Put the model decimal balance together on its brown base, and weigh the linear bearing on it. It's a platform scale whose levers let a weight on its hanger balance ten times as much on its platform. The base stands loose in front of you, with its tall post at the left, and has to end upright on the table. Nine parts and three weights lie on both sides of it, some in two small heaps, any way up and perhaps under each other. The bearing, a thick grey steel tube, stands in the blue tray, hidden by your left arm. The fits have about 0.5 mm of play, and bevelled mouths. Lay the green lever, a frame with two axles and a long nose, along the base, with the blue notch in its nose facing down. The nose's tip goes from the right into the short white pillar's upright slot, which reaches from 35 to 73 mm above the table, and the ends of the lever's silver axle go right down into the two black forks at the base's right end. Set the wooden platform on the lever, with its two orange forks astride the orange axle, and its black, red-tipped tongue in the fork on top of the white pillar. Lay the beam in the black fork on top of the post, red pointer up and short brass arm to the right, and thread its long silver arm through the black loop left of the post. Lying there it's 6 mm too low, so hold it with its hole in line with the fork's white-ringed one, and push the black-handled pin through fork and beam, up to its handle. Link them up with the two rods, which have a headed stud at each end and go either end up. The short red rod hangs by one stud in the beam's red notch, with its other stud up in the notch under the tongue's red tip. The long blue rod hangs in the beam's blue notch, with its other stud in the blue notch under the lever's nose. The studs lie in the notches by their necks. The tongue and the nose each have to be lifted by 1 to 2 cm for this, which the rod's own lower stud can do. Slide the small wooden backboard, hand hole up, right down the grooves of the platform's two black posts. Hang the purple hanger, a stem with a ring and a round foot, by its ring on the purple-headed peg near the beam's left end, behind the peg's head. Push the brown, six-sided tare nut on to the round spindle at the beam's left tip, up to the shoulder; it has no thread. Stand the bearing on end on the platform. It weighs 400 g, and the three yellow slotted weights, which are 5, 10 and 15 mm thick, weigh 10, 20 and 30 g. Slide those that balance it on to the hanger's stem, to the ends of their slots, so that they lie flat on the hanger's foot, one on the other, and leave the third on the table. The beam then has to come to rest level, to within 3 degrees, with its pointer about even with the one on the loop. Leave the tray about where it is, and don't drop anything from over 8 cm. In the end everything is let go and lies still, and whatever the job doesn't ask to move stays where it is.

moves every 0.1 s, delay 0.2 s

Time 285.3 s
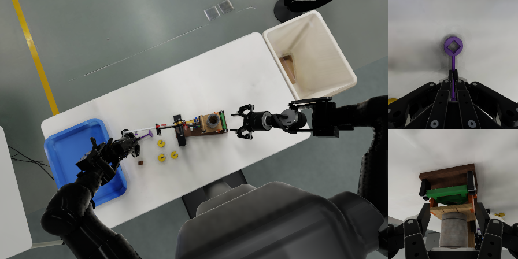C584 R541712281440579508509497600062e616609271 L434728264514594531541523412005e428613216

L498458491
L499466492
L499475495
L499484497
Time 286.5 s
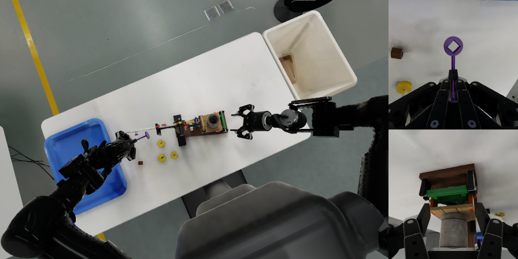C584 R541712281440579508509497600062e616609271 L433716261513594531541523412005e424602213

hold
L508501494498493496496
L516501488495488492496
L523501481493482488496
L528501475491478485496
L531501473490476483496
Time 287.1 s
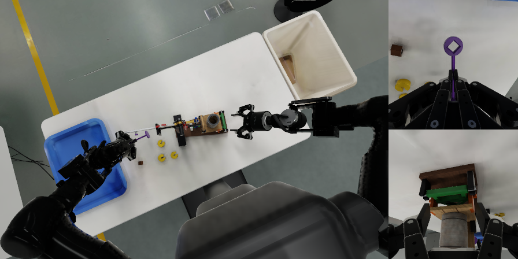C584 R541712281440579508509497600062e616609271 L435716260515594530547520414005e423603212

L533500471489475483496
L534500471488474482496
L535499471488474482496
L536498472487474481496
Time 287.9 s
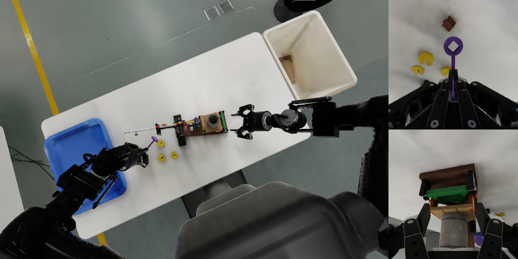C584 R541712281440579508509497600062e616609271 L449716250529593524578491438005e420604207

L539495474486474481496
L539493476485475481496
L539492477485475481496
L539491479485475481496
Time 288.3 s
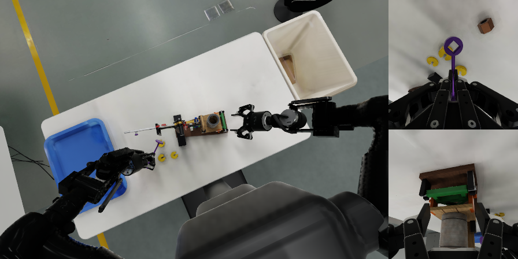C584 R541712281440579508509497600062e616609271 L459714244539590521587472459005e419606204

L539489480485475480496
L538488482484476480496
L538486483484476480496
L538485484484476480496
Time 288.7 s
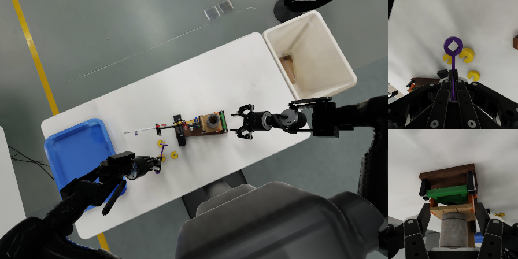C584 R541712281440579508509497600062e616609271 L466712241547586520588457477005e418607201

L538485485484476480496
L536483487485476479496
L535483489485477479496
L533481491485477479496
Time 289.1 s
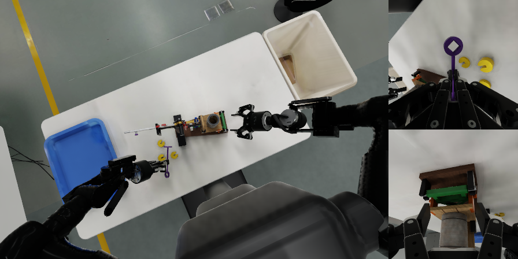C584 R541712281440579508509497600062e616609271 L474709238556580521582443499005e417609198

L532480494485477478496
L532478496485477478496
L531477497485477478496
L529477499485477478496
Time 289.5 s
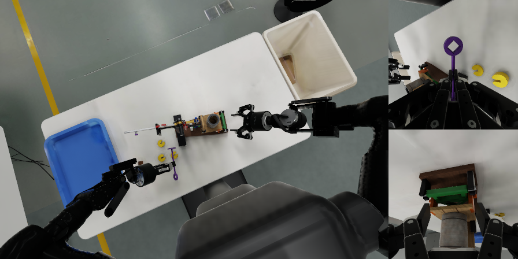C584 R541712281440579508509497600062e616609271 L482705237566572524568430522005e417611195

L528476500485477478496
L525476502485477477496
L523476504485477477496
L519476506486477477496
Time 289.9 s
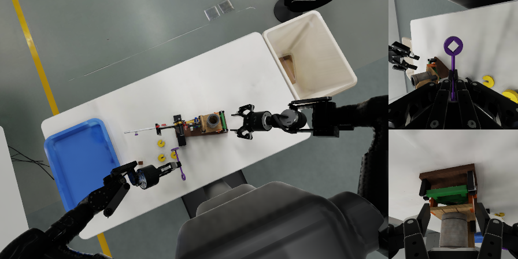C584 R541712281440579508509497600062e616609271 L488700237571564528553424539005e416613193

L517475509486477477496
L514475510487477477496
L513475511487477477496
L510475512487477476496
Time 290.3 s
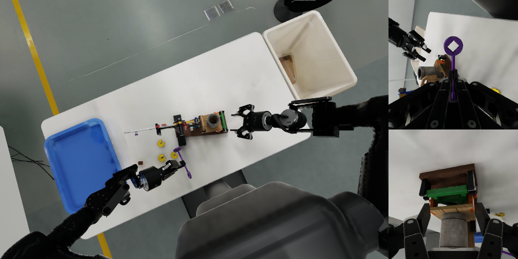C584 R541712281440579508509497600062e616609271 L492694240576553536528422556005e416615190

L508476513487477476496
L504477515488477476496
L500477516488477476496
L496478517489476476496
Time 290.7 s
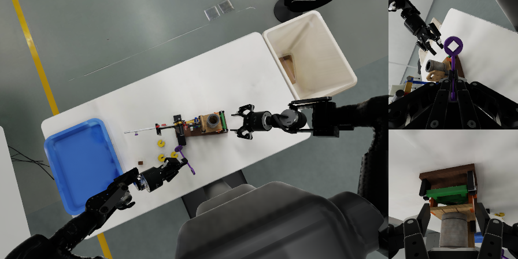C584 R541712281440579508509497600062e616609271 L493690242578544544507424565005e416616188

L493479518489476477496
L490480519489476477496
L488481519489476477496e501511482
L485483519490476476496e502512481
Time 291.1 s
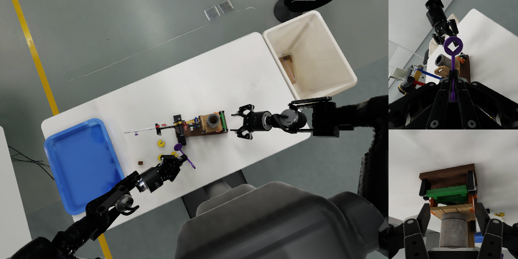C584 R541712281440579508509497600062e616609271 L492685247576535555481431569005e416618185

L483484518490476476496
L478487518491475476496
L473489517491475477496
L469492517491474477496
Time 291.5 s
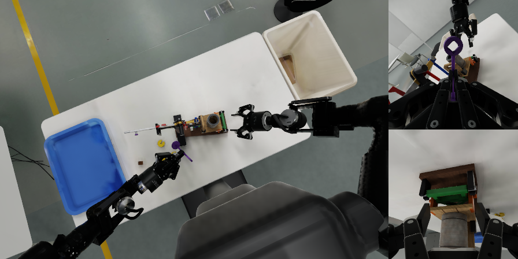C584 R541712281440579508509497600062e616609271 L489681251570526566457441569005e417621182

L466493516491474478496
L463495516492474478496e505513478
L461496515492474478496e505513477
L459499513492474478496
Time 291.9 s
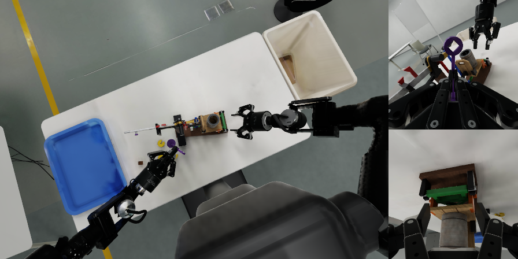C584 R541712281440579508509497600062e616609271 L481679256558519579433457560005e418623178

L457502511493474478496
L453507507493473479496
L450510505494473479496
L448513503494472479496e511517476
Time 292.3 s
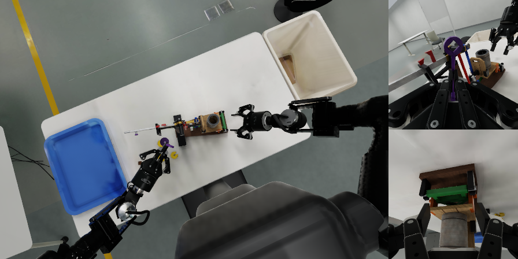C584 R541712281440579508509497600062e616609271 L472679258546516587418470548005e419626174

L449515501494473480496e512517475
L458513500496478484496
L462512500496480485496
L467511500497483487496
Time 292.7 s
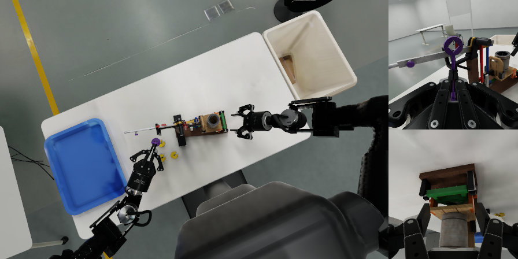C584 R541712281440579508509497600062e616609271 L461682259529514595406485531005e420629170

L470510501497484488496
L474509501497486490496e509510485
L480507501498489492496e508509485
L485505503499492494496
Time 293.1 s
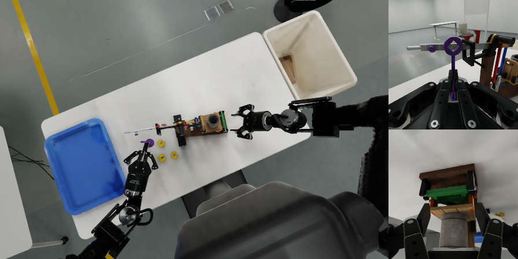C584 R541712281440579508509497600062e616609271 L453685259517514597402495518005e422631167

L490504505499495496496
L493503506499497497496
L495503507499498497496
L496502507e505506496
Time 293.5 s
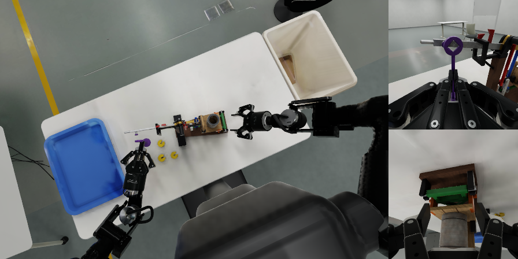C584 R541712281440579508509497600062e616609271 L450685260512514598401499512005e424633165

L497502508e505506496
L498501507
L499501505
L500501503
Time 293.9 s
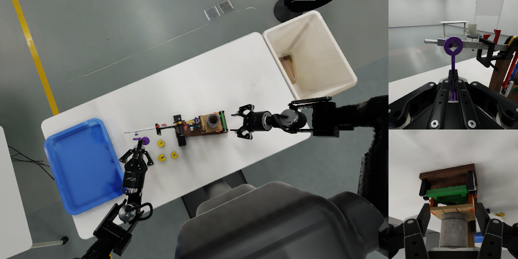C584 R541712281440579508509497600062e616609271 L448686262511514598401500511005e424634165

L501501501
L502501500
L502501500
L502501500
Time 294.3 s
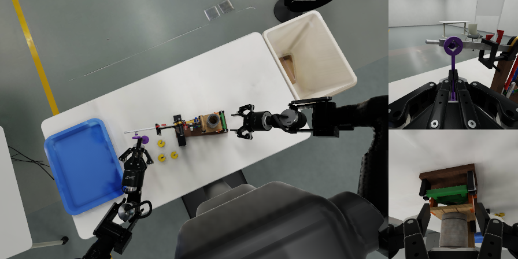C584 R541712281440579508509497600062e616609271 L448686263511514598401501511005e425634165

hold
hold
hold
hold
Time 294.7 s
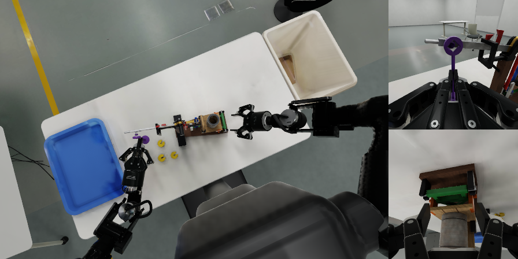C584 R541712281440579508509497600062e616609271 L448686263511515598401501511005e425634164

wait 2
L500500499498498500496
L500499498496497500496
L500499497494496499496
L500499496492496499496
L500499496491496499496
L500499496490496499496
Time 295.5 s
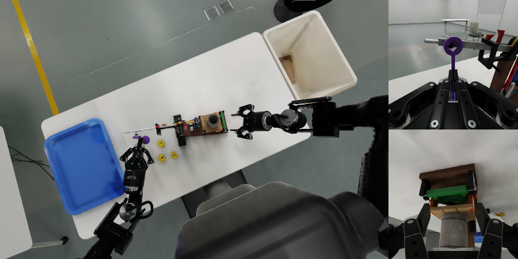C584 R541712281440579508509497600062e616609271 L449686263509517598400502509005e424634164

L500499496490496499496
L500499497490497499496
L500498498490498499496
L499498499490499499496
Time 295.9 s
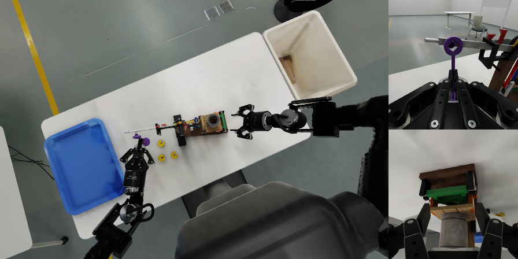C584 R541712281440579508509497600062e616609271 L449686262506525597400504505005e423631163

L499497500489499498496
L499497501489500498496e495487496
L499497502492500498496e497491496
L499497504494500499496
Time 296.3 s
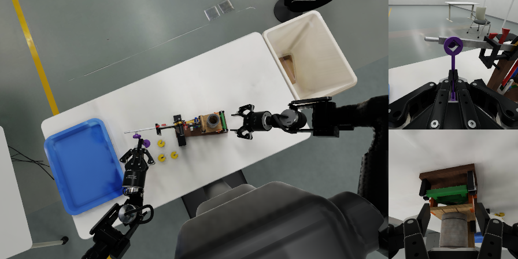C584 R541712281440579508509497600062e616609271 L449686261506533594400506504005e422628163

L499498504497500499496
L499499504
L499500505501500500496
L499500505503500501496
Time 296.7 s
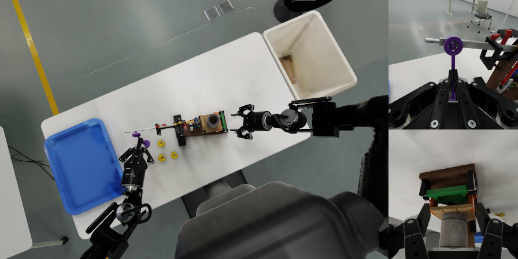C584 R541712281440579508509497600062e616609271 L448686262506537593400507503005e421627162

L499501506506500501496
L499501506507500501496
L499501507509500501496
L498501508510500502496
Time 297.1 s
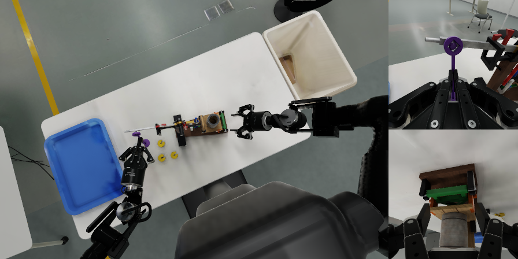C584 R541712281440579508509497600062e616609271 L448686263505535594400506503005e422629163

L498501508511500502496
L498501509511500502496
L499500509511501502496
L499500509512501502496
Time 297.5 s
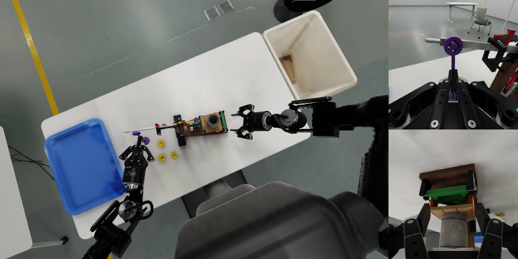C584 R541712281440579508509497600062e616609271 L448687265505527596400504504005e424632163

L499500509511501502496
L499500509511500502496
L499499508509500501496
L499499508507500501496
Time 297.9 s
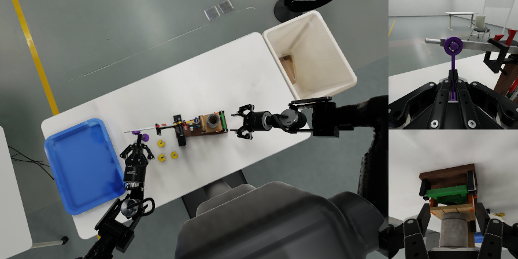C584 R541712281440579508509497600062e616609271 L447687267505521598400502504005e426636165

L499499506505500501496
L499499504504500501496
L499498503
L499498503
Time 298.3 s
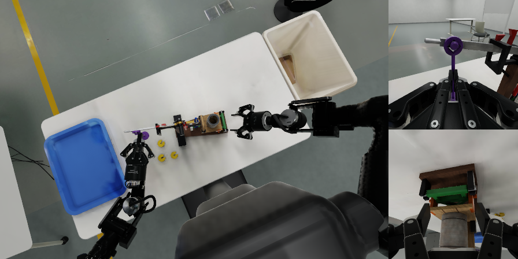C584 R541712281440579508509497600062e616609271 L447687268504516599400501504005e427638166

L500497502
L500498502
L500498501
hold
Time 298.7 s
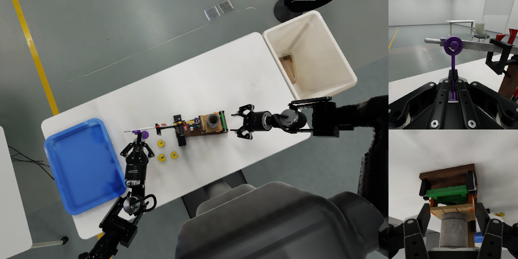C584 R541712281440579508509497600062e616609271 L447687268504515599400501504005e428639166

hold
hold
hold
hold
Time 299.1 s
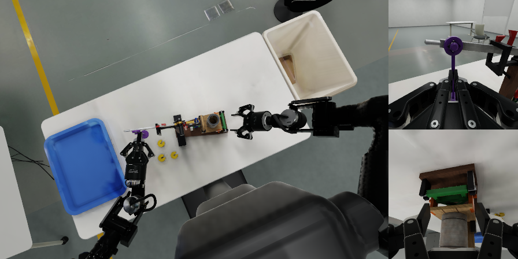C584 R541712281440579508509497600062e616609271 L447687268504514599400501504005e428639166

hold
L500501499
L500502498
L500503497
L500503497
L500503497
L500503498
L500503498
L500502498
L500502499
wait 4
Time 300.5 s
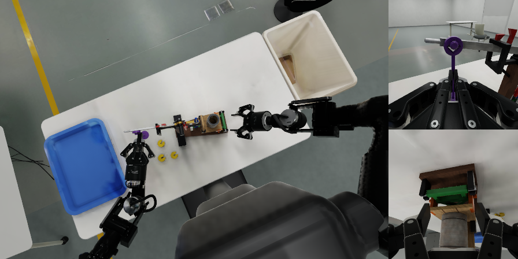C584 R541712281440579508509497600062e616609271 L447687268504514599400500504005e428639166

L500499501500500499514
L500499501500500499514
L500499500500500499511
hold
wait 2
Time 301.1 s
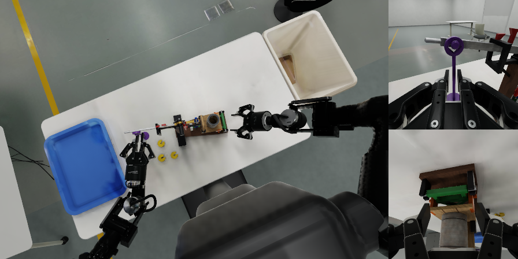C584 R541712281440579508509497600062e616609271 L447688268504514599400501504018e428639166

hold
L499494495
L498489489
L498480478
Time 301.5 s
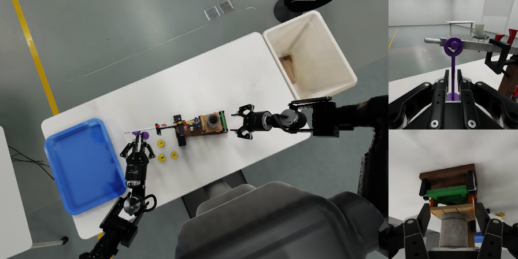C584 R541712281440579508509497600062e616609271 L447687268504514599400502504018e427638165

L497472469
L498476473
L498481479
L499488487
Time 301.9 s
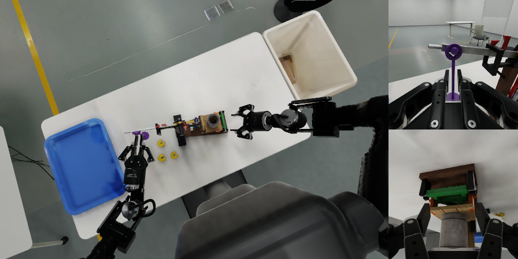C584 R541712281440579508509497600062e616609271 L447683263504514599400502504018e426635162

L499493492
L499496495
L499498496
L499499498
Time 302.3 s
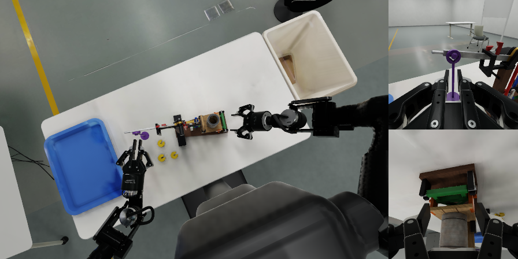C584 R541712281440579508509497600062e616609271 L447680260504514599400502504018e425632160

hold
hold
hold
hold
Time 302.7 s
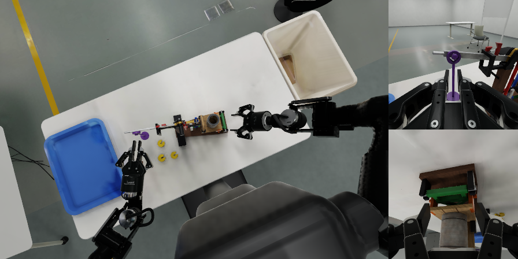C584 R541712281440579508509497600062e616609271 L447679259504514599400501504018e424631159

hold
hold
hold
hold
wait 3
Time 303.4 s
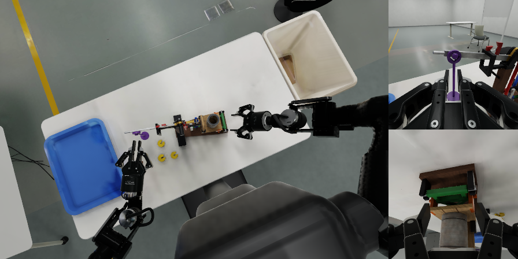C584 R541712281440579508509497600062e616609271 L447680260504514599400501504018e424631159

hold
L500503498499505506524
L499507496499509513524
L499510493499514519515
L498513491499517523500
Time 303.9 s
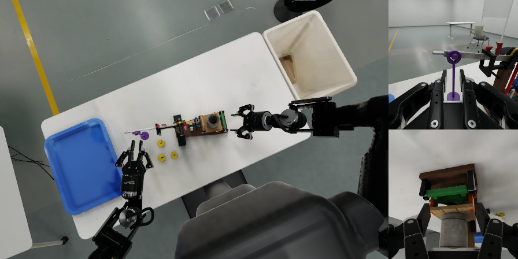C584 R541712281440579508509497600062e616609271 L447680260506514599400498507040e424631160

L498514490500519525500
L497515490500520526500
L497516489500520527500
L497516489500521527500
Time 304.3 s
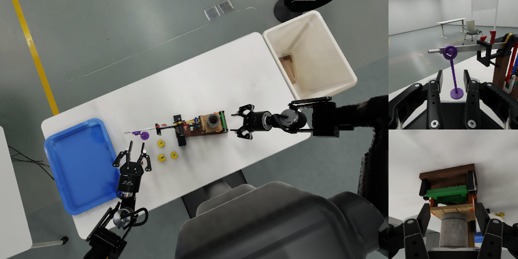C584 R541712281440579508509497600062e616609271 L447682259515516597403482518041e423629160

L497516489499521527500
L497516489499521528500
L497517488499521528500
L497517488500521528500
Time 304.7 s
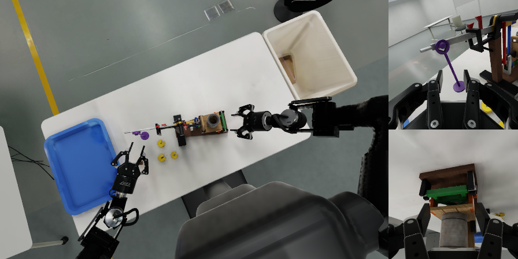C584 R541712281440579508509497600062e616609271 L447686257528522593415461535041e421627162

L496518488499521528500
L496518488499522528500
L496518488499522528500
L495518488499522528500e496493503
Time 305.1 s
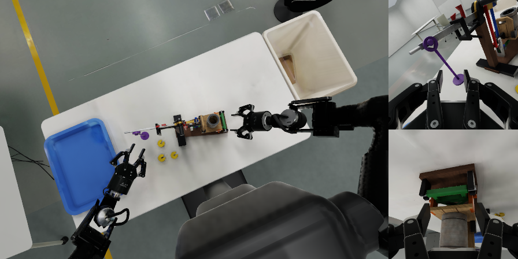C584 R541712281440579508509497600062e616609271 L447689255536528589429447546041e420625163

L495518488499521528500e496493503
L494518488500521528500
L493517489500521529500
L493517488500521529500
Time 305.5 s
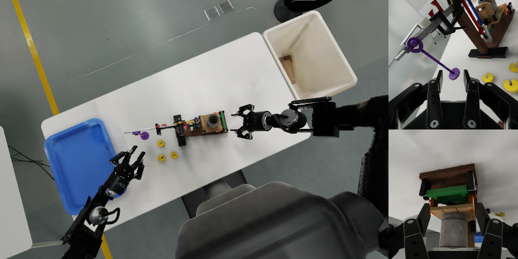C584 R541712281440579508509497600062e616609271 L446693252545538581453433558041e419623164

L493517489500521529500
L493517489500521529500
L493517489500521528500
L492517489500521528500
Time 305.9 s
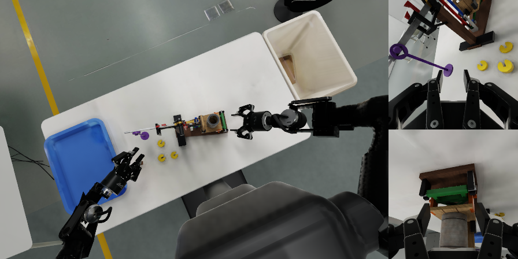C584 R541712281440579508509497600062e616609271 L446696250548547574475427563041e418622165

L493517489500521528500
L493517489500521528500
L493517488500521528500
L493516488500521529500
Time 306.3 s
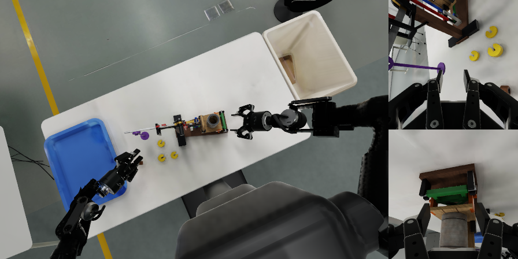C584 R541712281440579508509497600062e616609271 L445700248548557566501424565041e417620167

L493516488500522529500
L493516489500522529500
L493516489500522528500
L492516490500521528500
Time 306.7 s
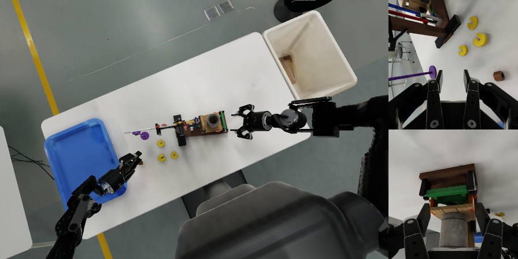C584 R541712281440579508509497600062e616609271 L444704245544569557531428563041e416618168

L492516490500521528500
L492515490500521528500
L492515490500521528500
L492515490501521528500
